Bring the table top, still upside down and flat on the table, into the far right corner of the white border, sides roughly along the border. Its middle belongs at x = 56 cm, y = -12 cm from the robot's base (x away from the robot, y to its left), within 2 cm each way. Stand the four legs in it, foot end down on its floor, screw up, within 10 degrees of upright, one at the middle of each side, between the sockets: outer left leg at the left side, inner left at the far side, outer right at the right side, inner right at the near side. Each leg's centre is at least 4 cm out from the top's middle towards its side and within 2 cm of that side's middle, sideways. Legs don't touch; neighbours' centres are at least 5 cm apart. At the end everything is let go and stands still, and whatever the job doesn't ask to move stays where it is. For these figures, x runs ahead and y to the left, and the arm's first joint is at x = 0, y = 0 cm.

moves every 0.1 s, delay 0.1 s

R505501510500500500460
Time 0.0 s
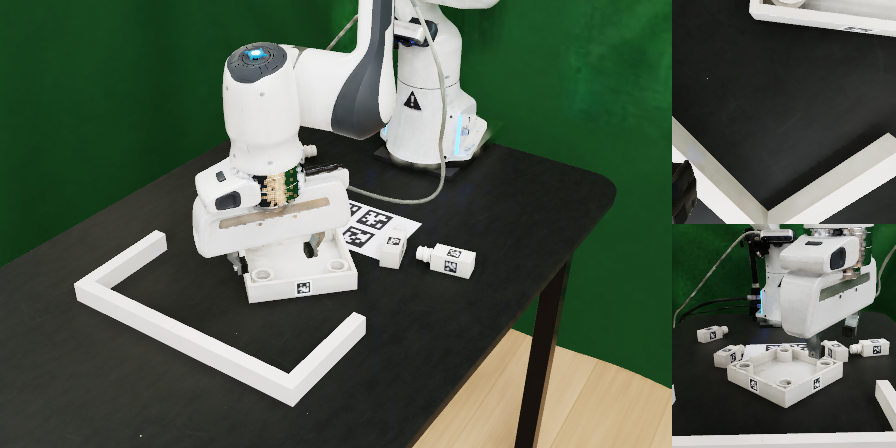C534 R481666473504600506595495532080e516541554

R510503519500500500460
R518505536500500500475
R525505549499501501494
R532505564498502501500
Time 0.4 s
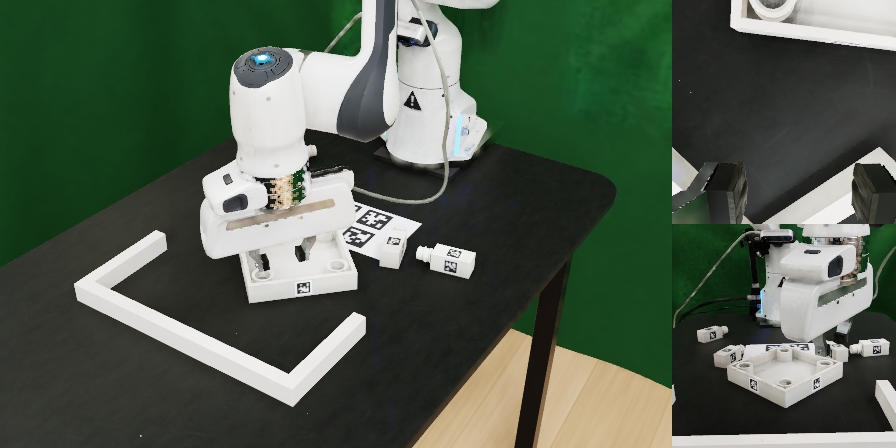C534 R485670479504600507595494532040e517540556

R536505574497504502500
R537505578496507503500
R537505577495509503500
R532504569496509503500
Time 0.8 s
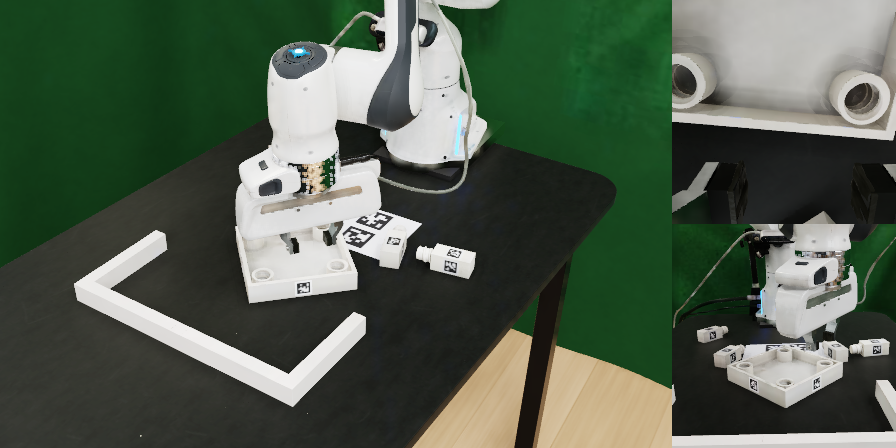C534 R493675496503600505595495530040e520535561

R527503560496508503500
R519501545496507503500
R514500533497506503500
R508497520498504502500
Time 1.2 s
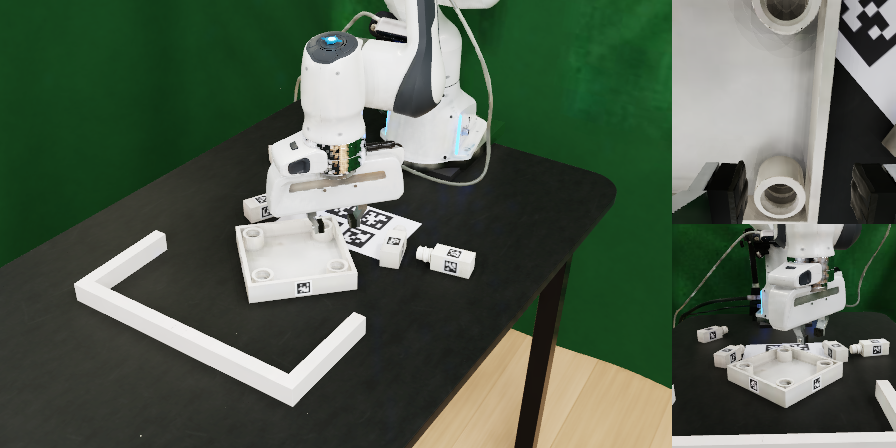C534 R502679514502600502597498523040e523532566

R505495510498503502500
R502493503
R501493501
R501493501
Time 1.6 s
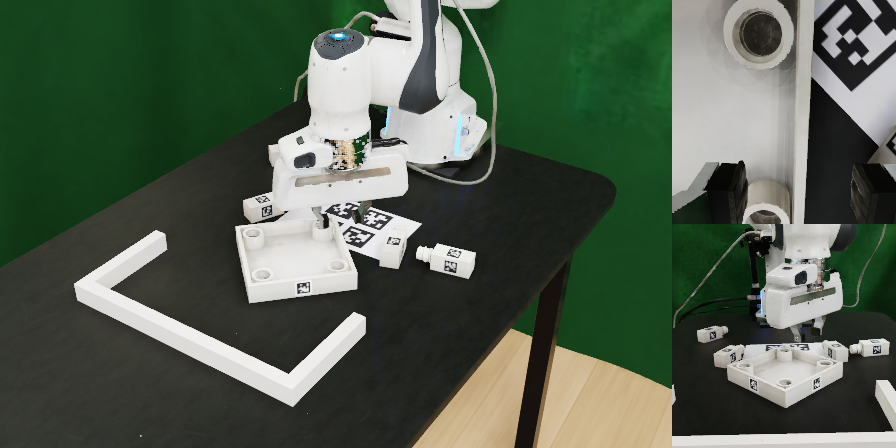C534 R503679516501600501598499522040e524531567

R501493501
R501494501
R501496501
R501498501
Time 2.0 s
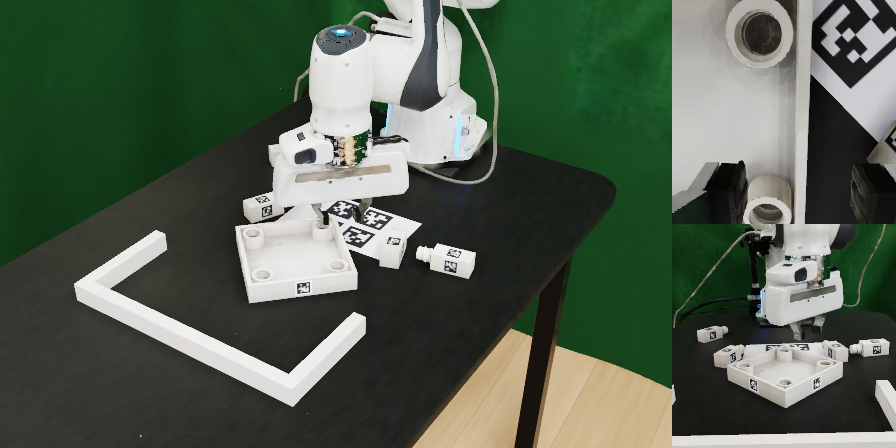C534 R503677516500600500598500521040e525531568

hold
hold
hold
hold
